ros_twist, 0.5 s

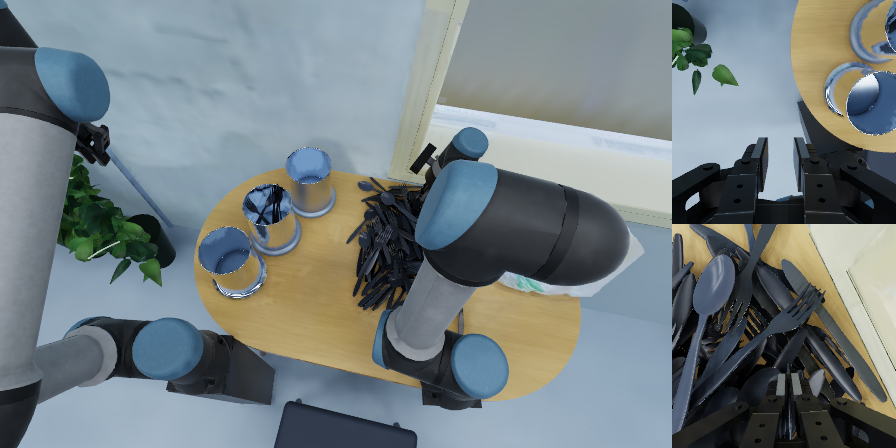R 492 -260 64, 11 18 -98, 84 -54 0, 2. L 300 439 441, -2 0 -100, -18 -98 0, 20. Camera -109 -30 975, 48 2 -88, 5 -100 1

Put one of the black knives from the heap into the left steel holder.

right_twist: {linear: {x: 0.000, y: 0.000, z: 0.011}, angular: {x: 0.00, y: 0.00, z: 0.00}}
right_gripper: {position: 0.000}
left_twist: {linear: {x: 0.000, y: 0.000, z: 0.000}, angular: {x: 0.00, y: 0.00, z: 0.00}}
left_gripper: {position: 0.020}
